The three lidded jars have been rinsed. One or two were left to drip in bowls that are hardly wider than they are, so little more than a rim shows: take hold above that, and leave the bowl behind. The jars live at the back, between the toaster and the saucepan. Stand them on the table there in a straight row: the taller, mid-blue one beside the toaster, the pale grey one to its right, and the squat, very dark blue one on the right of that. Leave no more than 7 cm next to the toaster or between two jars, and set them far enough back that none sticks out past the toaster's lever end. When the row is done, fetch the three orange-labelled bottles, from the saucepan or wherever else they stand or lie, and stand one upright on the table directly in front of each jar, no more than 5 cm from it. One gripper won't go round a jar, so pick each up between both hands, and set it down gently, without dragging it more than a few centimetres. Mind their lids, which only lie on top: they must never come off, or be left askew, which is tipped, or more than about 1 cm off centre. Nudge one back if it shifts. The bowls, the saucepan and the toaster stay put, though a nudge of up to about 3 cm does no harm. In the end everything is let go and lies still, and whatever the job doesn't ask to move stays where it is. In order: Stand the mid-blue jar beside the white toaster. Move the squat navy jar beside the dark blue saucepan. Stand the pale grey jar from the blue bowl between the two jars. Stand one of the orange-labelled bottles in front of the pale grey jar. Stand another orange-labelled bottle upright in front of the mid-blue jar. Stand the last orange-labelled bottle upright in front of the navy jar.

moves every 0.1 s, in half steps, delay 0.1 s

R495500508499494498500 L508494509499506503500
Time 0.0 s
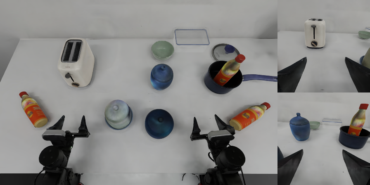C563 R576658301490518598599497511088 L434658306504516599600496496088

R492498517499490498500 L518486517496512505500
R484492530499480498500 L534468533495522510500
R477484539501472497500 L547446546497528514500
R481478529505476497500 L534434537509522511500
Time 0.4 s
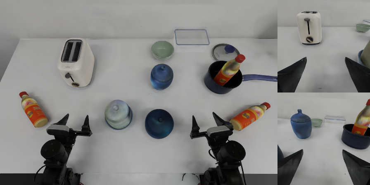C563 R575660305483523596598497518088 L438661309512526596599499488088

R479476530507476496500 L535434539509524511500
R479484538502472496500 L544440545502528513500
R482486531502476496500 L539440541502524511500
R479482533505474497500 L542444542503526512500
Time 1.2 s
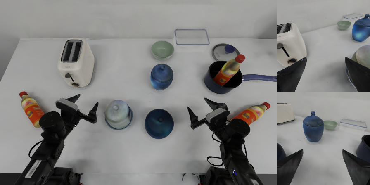C563 R569657318457525587589494546088 L452649322537534587590510458088

R483494528498476497500 L543460536499524510500
R480496528498476497500 L545464535499526513500
R475498535495472496500 L553466544497530514500
R480500528496476498500 L543470536499526510500
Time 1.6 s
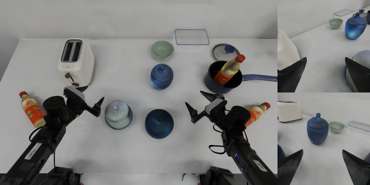C563 R566655325445528579581492559088 L460646329547541578581514443088

R479500526496474498500 L546474534499526510500
R474498534495470496500 L556474542497530514500
R480500525495476496500 L547474536499526510500
R479502523495474496500 L550484532498526511500
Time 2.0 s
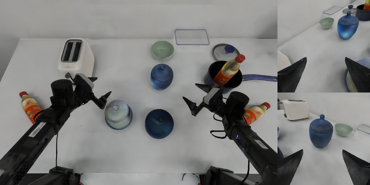C563 R563654332435531569570492571088 L468644336556548567569517430088

R476502533493470497500 L560484537499530513500
R479502526494476499500 L551482531499526510500
R478504521494474499500 L550490529499526510500
R476502530493470497500 L562492536498530511500
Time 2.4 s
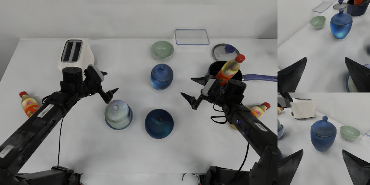C563 R560653338426535558559492580088 L477645341562555556556518419088

R479502523494474499500 L556492530499526510500
R480506520493472500500 L555498526499526510500
R480504528493468500500 L561502532498530511500
R481504522493472500500 L556502528498528508500
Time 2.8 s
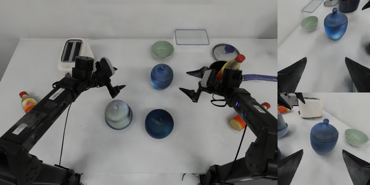C563 R557653345419538544545492589088 L487647347566561544541519411088

R482504516492472503500 L556506523497528509500
R484502523492470503500 L565506527498530511500
R484504520492472503500 L561510524499526510500
R487506513491476504500 L553512518498524508500
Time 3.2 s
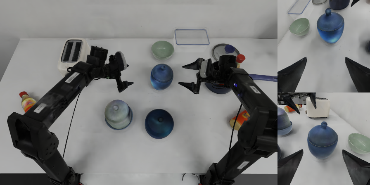C563 R555652352413540529529493595088 L497650352567567531524519405088

R490504511492478505500 L545506518499520506500
R491506508492480505500 L540504514498518504500
R492506503492484505500 L535504510498516504500
R491504501494488506500 L530502509499514503500
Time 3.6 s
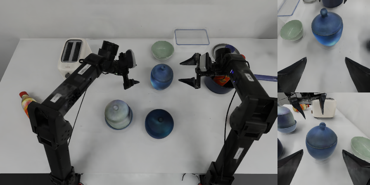C563 R554652356410540517517495598088 L505653355567571522513518402088

R493504500494492506500 L522498505500510500500
R494504502494492506500 L519496504500508500500
R494504502493492504500 L519494507500508500500
R496506501492492505500 L522498507500510500500
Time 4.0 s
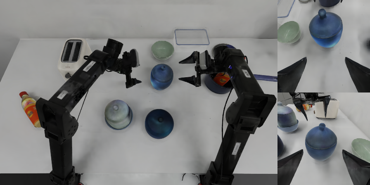C563 R554651358409540513512494599088 L507654356566573518508518402088

R496506501493492507500 L520500506498510501500
R496506501493492507500 L522500505500510500500
R494506499492496505500 L516498502500508500500
R495504496492498505500 L513494501
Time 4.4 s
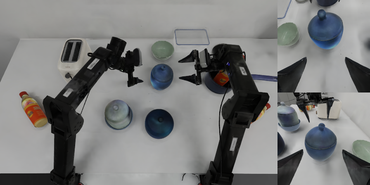C563 R554652359409540508507495600088 L510655357566574515503517402088

R496504498493500504500 L508494502
R496506498493500504500 L508494502
R496508498493500504500 L508494502
R496508498493500504500 L508494502
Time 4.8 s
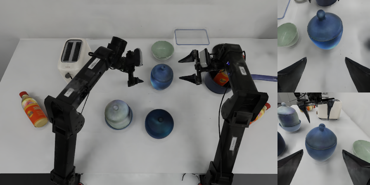C563 R554651359409540508507496600088 L510655357566574514502517401088

R496506498495500503500 L507496500
L504496499
hold
hold
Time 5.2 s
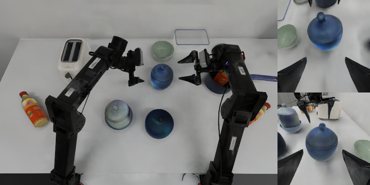C563 R554652358408539507507497600088 L511655357566574514501517401088

hold
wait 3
R497514499497500502500 L508512502
R493526500494500502500 L516524502
R489546502491500501500 L527540504
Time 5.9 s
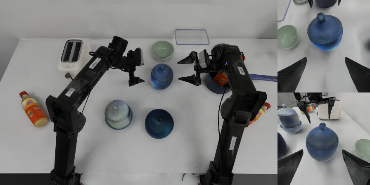C563 R553654358408538506507500600088 L512655357567573514501518402088

R486556504490500499500 L530552506
R486556504490500499500 L532552508500498500500
R486552504493500500500 L530548509
R482536505494500499500 L530536509
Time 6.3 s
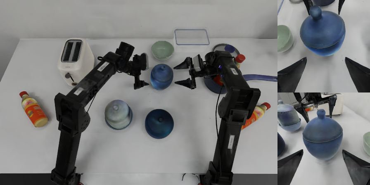C563 R550664358407537503506508599088 L518664357567573512499517402088

R477524505 L526528507
R472508501500500500500 L529510500502500499500
R471498500501498502500 L533494495504502495500
R471486500505496504500 L540484488503506491500
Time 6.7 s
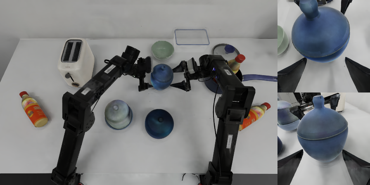C563 R546669358407537501506512599088 L523669357567573512500517401088

R465482497504494507500 L551480476502512489500
R463480495504494507500 L553478472501514487500
R461478495505492508500 L556476468502516484500
R461464495508492512500 L557456467504518481500
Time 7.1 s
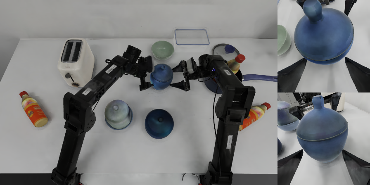C563 R546669358407538502507512599088 L524668358566574515502518402088

R460448497510492515500 L560438471508520476500
R460438497510494515500 L559430469506520477500
R459430496509494518500 L560424468506520477500
R461420495509494518500 L559416466505520478500
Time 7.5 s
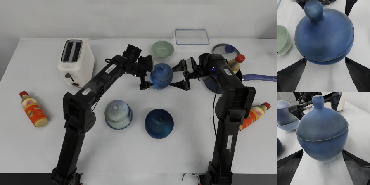C563 R545667358408539502507511599088 L524667359566574516502519402088

R461416495508494519500 L558412464505520478500
R462430494507494517500 L560428463504520476500
R462448494505494518500 L561446465504520476500
R462458494505494518500 L561454465502520477500
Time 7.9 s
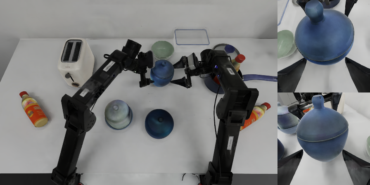C563 R545662358408539502507510599088 L524660359566574516502520402088

R462456494505494518500 L561454465502520477500
R462456494505494518500 L561454465504520476500
R462458494505494518500 L561454465504520476500
R462458494505494518500 L561454465504520476500
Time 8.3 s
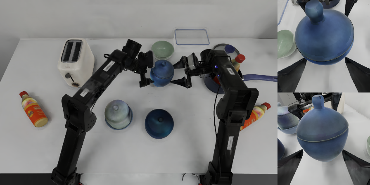C563 R545662358408539502507510599088 L524660359565574516502520402088

R461456495505494518500 L561454465504520476500
R449456495506492520500 L547456469503518479500
R437456498506492520500 L532456472502518482500
R409456500505490523500 L505458478502516484500
R388454501506490524500 L486458483503514486500
R380448502508488526500 L480456487503514486500
R381444501509488528500 L482454488503514486500
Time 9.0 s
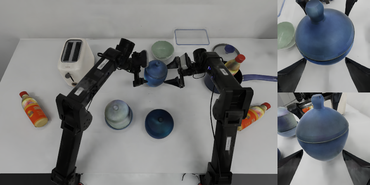C563 R535663359408539501506511599088 L514661360562577516502519402088

R391444497507486529500 L493456486503514486500
R390444496506484527500 L491458487503512486500
R386442494506484527500 L490458488503512486500
R388446490505484526500 L491462487500512486500
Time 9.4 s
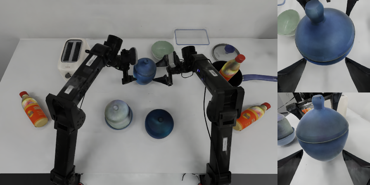C563 R522662362406535501505511599088 L500659363557581518503519402088

R388446490506484524500 L491464487500512486500
R387448488508482523500 L491464489501514487500
R391448487510482522500 L495462492503514486500
R390446486510482520500 L495464492503514486500
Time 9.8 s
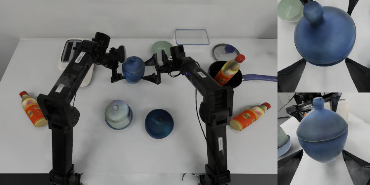C563 R508661364405530500504512599088 L486659365551584518506518402088

R387448488510482520500 L492468495503514486500
R396448484510484520500 L501470494503514486500
R400452482511484517500 L504474495503514486500
R398452483511484517500 L503476498503512486500
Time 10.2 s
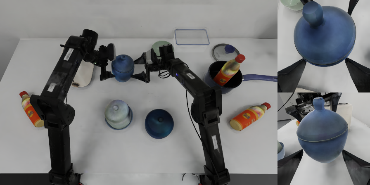C563 R495661367404526498502513599088 L473658366546587519507518402088

R400452482511486517500 L505478497503514486500
R406454478511486517500 L511482495502514484500
R416456478513486516500 L523486495501514483500
R424456478512486514500 L529486497502514482500
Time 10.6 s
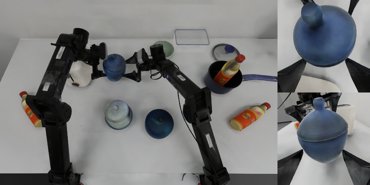C563 R484662368403523498501513599088 L463658368541589519508518402088

R431460476513486513500 L537490495502514482500
R435462473513486513500 L542492494501514480500
R444464472513486513500 L551496493503514479500
R448466472513488513500 L555498493502516477500
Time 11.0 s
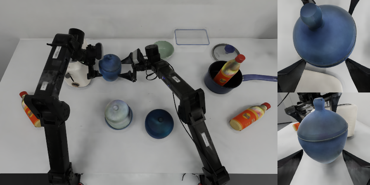C563 R479664369403522497500514599088 L457660369539590520508518402088

R454466470513488513500 L562496493505516478500
R457462471516488513500 L565494493505516478500
R458466472515486512500 L567496492504516476500
R458464472515486512500 L567494492504516476500
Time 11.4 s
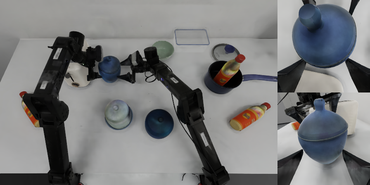C563 R478667370403522497501514599088 L456664369538590519508518402088

R461466470515486512500 L566490491502516477500
R463464472514488510500 L564486489502514477500
R464464471512488511500 L562486488500514478500
R465468473511488510500 L561488487500514478500
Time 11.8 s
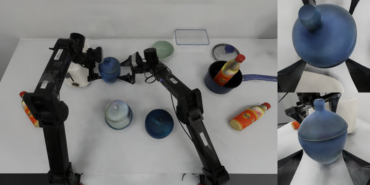C563 R478669370402522497501514599088 L456666369538591519508518402088

R466474474510490508500 L558492486499514479500
R466474474509488506500 L559490488499514479500
R466472474509488506500 L561490487499514479500
R466472474510490508500 L561490487499514479500
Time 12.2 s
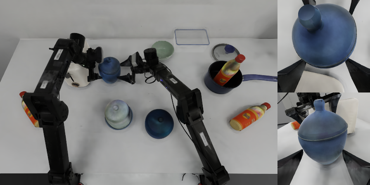C563 R477669370402522497501515599088 L456666369538591519508518402088

R466472474510490508500 L561488487499514479500
R466472474510490508500 L561488487499514479500
R466474474512488507500 L561490487499512479500
R466474474512488507500 L561488487499514479500
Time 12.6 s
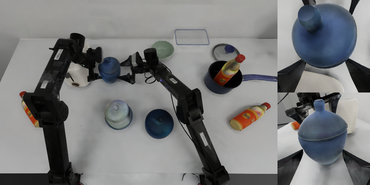C563 R477669370402521498501515599088 L456666369538591519508518402088

R468474473509490506500 L561488487499514479500
R468474473510490508500 L561488487499514479500
R466474474512488507500 L561488487499514479500
R466474474512488507500 L561488487499512479500
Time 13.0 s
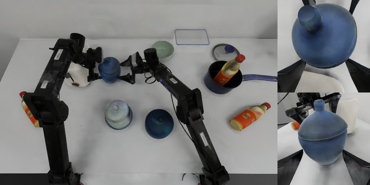C563 R477669370402521498501515599088 L456666369538591519508518402088

R466474474509488506500 L559488485499512479500
R466472474510490508500 L561488487499514479500
R466474474510490508500 L561488487499514479500
R466474474510488508500 L561488487499514479500
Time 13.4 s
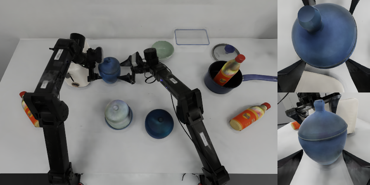C563 R477669370402522498501515599088 L456666369538591519508517402088

R466474474512488507500 L561488487499514479500
R468474473512488507500 L561488487500514478500
R468474473512490507500 L561488487500514478500
R466474474510490508500 L561488487500514478500
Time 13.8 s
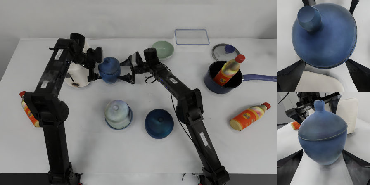C563 R477669370402522497501515599088 L456666369538591519508517402088

R466474474509490506500 L561486487499514479500
R466474474509488506500 L561486487499512479500
R466474474509488506500 L561486487499512479500
R466474474510488508500 L561486487500514478500
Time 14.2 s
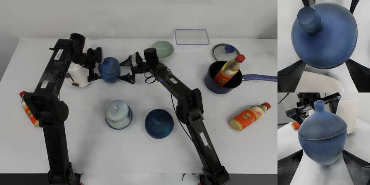C563 R477669370402522497501514599088 L456666369537591519508517402088

R468474473510490508500 L561486487500514478500
R468474473510490508500 L561486487500514478500
R466474474509490506500 L561484487500514478500
R466474474509488506500 L561484487500514478500
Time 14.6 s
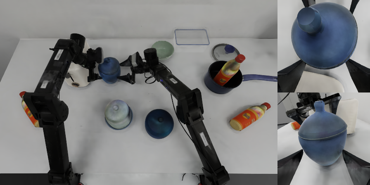C563 R477669370402521498501514599088 L456667369538591519508517402088

R466474474509488506500 L561484487500514478500
R466474474510490508500 L561484487500514478500
R468474473510490508500 L561484487500514478500
R466474474512490507500 L561484487500514478500
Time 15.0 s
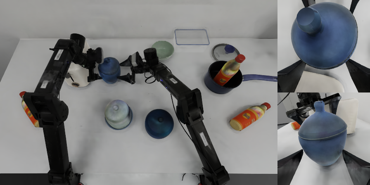C563 R477669370402521498501514599088 L456667369537591519508517402088

R466474474510488505500 L561484487500512478500
R466474474509488506500 L561484487500514478500
R466476474509490506500 L561482487500514478500
R466474474510490508500 L561482487500514478500
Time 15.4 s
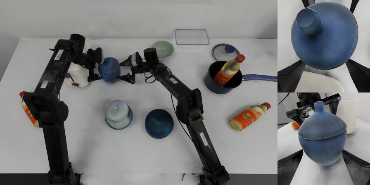C563 R477669370402522497500515599088 L456667369537591519508517402088

R466474474510490508500 L561482487500514478500
R466476474509490506500 L561482487500514478500
R466474474510490505500 L561482487500514478500
R466476474510490505500 L562482488500514478500
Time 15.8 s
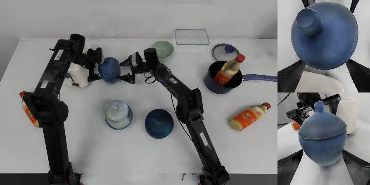C563 R477669370402521497500514599088 L456667369537591519508517402088

R480484484507494503500 L542486491500510486500
R491492494504496502500 L521488496500504493500
R500496500501498502500 L506490498501502497500
R509500503500502500500 L491494504500500500500
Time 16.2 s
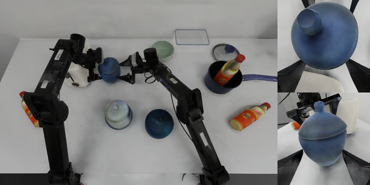C563 R477669369402521497500515599088 L456667369537591519508517402088

R513496506 L488490503
R514488507 L487488502
R520478501508498497500 L490476492502496496500
R524480494513496494500 L493466483502492492500
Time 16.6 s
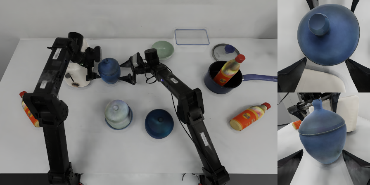C563 R479670369403522496500517598088 L454665370538590520507518402088

R534482483517492489500 L501450468502488489500
R540484476522490486500 L509440458503484483500
R533490481518492488500 L510454467503486486500
R533492481520492490500 L516460466501486487500
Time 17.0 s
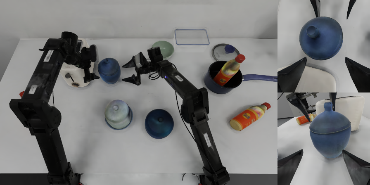C563 R485667365405529492495511599088 L455655364543587524515519403088

R536494479518490488500 L524464456500486486500
R543490479520490487500 L532456446501484483500
R533492488517494489500 L524466467502488489500
R531492489517492489500 L526474466501488490500
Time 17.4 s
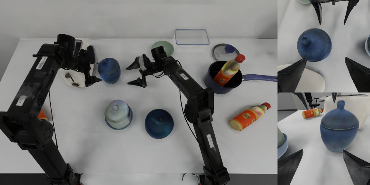C563 R491666360407536488489505599088 L460648355548583528524519405088

R535494484518490488500 L531480453500488488500
R542496480518490488500 L539470443502486484500
R531498489515494490500 L527474465502490489500
R528494489515492490500 L529480467501490490500
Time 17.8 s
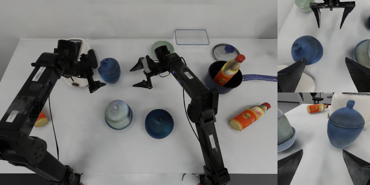C563 R497665356411542485483499599088 L466643346551580532531518406088

R532494484517490489500 L534486454500488488500
R542492480518490488500 L544478443500486486500
R531492489513494491500 L526482466501488490500
R528494489513492491500 L524488467502488492500
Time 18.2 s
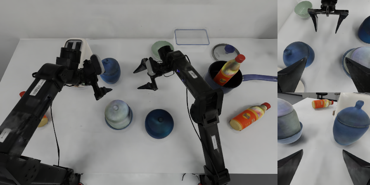C563 R502664352414548483477494597088 L473640337556576534536515408088

R534498483514490488500 L531492456501486490500
R542494480518490488500 L543484445501486487500
R530492487514492493500 L525486469502488492500
R528494489513492491500 L525494469502486492500
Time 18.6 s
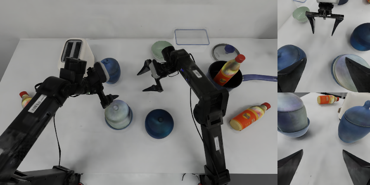C563 R507663348418553481471490595088 L480638328559572537542512410088

R535496480514490488500 L532498458501486490500
R542494477516488487500 L543492445500486486500
R532494486513492491500 L525490469502486489500
R531498485513492491500 L525496469502484489500
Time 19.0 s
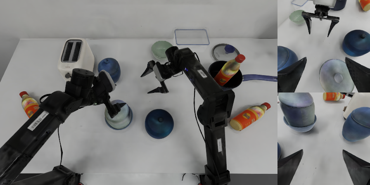C563 R513662344422558479465485593088 L487637319561569539547509412088

R536498479514490488500 L530502459502484489500
R544494476516488487500 L540500448502484484500
R532494484513490491500 L524496470502486489500
R533496481513490491500 L522500471501484487500
